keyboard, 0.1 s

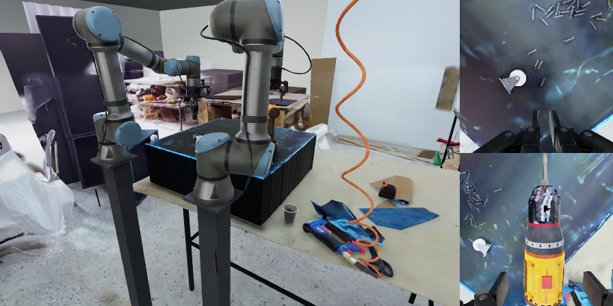R 215 263 1327, 0 100 0, 99 0 12, 87. L -196 366 1425, 0 100 1, 28 1 -96, 16. Camera 769, 0 38 93, 100 0 0

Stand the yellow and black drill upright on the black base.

R> r19
